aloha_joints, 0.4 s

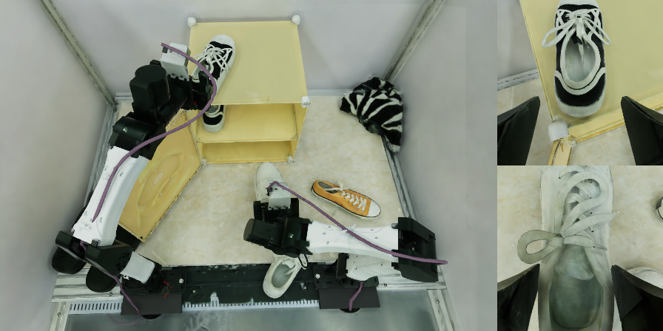R joints 75 76 49 -42 52 61, 178 -85 127, 81 1 -59, 3 -100 3, 76. L joints -25 90 108 -31 -3 -1, 428 129 434, 92 -33 -21, -34 -94 0, 85. Camera -113 4 996, 47 -1 -88, -3 -100 0
[-0.428, 1.571, 1.887, -0.536, -0.059, -0.015, 0.99, 1.304, 1.319, 0.848, -0.735, 0.910, 1.073, 0.88]

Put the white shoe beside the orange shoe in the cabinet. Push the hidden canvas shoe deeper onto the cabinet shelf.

[-0.428, 1.571, 1.887, -0.536, -0.059, -0.014, 1.00, 1.064, 1.367, 0.783, -0.291, 0.790, 0.716, 0.41]
